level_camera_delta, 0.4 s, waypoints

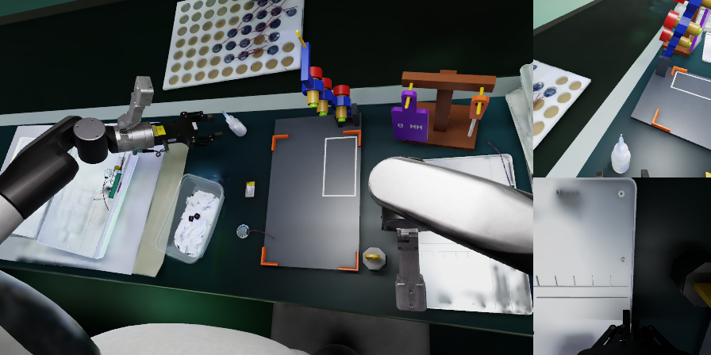R 7 762 149, 0 100 0, -100 0 7, 2. L -389 697 401, 73 62 30, 39 0 -92, 46. Camera 773, -32 89 33, 94 34 0

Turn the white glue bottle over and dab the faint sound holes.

R460403484500500500498 L500500500500500500501
